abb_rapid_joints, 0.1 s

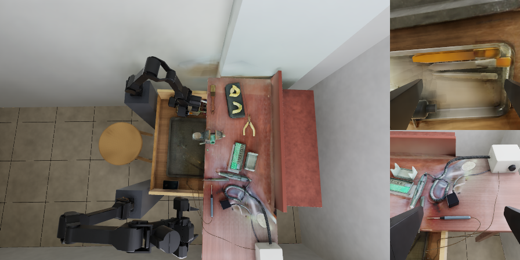R joints 0 70 73 -44 0 0, 351 -313 282, 76 -1 -65, 0 -100 1, 86. L joints -10 124 45 -11 0 89, 271 261 -134, 1 0 -100, -99 17 -1, 84. Camera 346 -103 1041, -1 18 -98, 100 2 0
T_ROB_R: MoveAbsJ [-0.4,69.5,73.2,-44.3,0.1,-0.4], vmax, fine, tool0;
T_ROB_R: g_MoveTo 85.8;
T_ROB_L: MoveAbsJ [-10.4,123.9,45.2,-11.0,-0.1,89.1], vmax, fine, tool0;
T_ROB_L: g_MoveTo 84.2;

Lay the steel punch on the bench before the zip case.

T_ROB_R: g_MoveTo 86.0;
T_ROB_L: MoveAbsJ [-10.5,123.9,45.2,-10.9,-0.1,88.9], vmax, fine, tool0;
T_ROB_L: g_MoveTo 84.8;
